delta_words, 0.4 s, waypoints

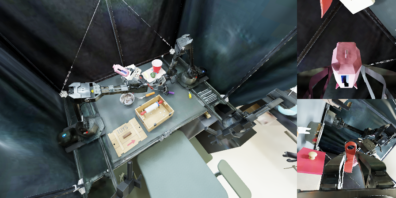R 6 695 550, -77 -15 -61, 40 -87 -28, 22. L -168 559 559, -65 20 73, -51 60 -62, 49. Camera 837, 0 85 52, 100 0 0

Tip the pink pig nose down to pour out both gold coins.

R right 0 tipaway 0 close 22 L up 6 tipaway 36 ccw 11 tipright 41 close 42
